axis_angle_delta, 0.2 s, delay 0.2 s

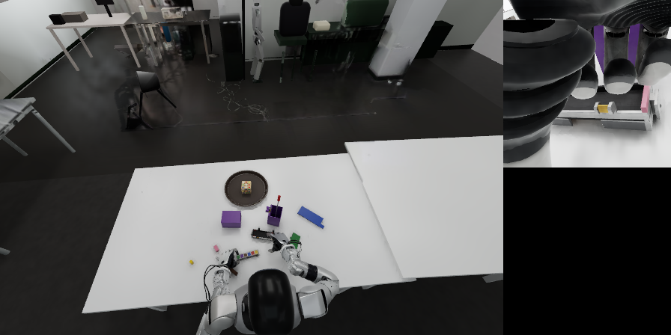R 271 -47 51, -4 48 -87, -99 -10 -1, 59, tips -12 -67 134, -12 -140 131, 4 -79 86, 19 -84 84, 33 -87 74. L 229 109 18, 15 -56 -81, 98 20 3, 19, tips -10 82 132, -13 113 133, -1 79 85, 14 83 83, 28 83 77. Camera -73 42 1062, 64 -2 -77, -6 -100 -2

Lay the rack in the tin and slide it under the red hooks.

right position: 2.6 -4.8 1.4; rotation: 0.08 0.01 -1.00 12.1; gripper: 6.3; thumb: 0.0 0.0 0.0; index: 0.0 0.0 0.0; middle: 0.0 0.0 0.0; ring: 0.0 0.0 0.0
left position: 0.1 0.0 0.0; rotation: 0.05 0.04 -1.00 8.5; gripper: 0.0; thumb: 0.0 -0.1 0.0; index: 0.0 0.0 0.0
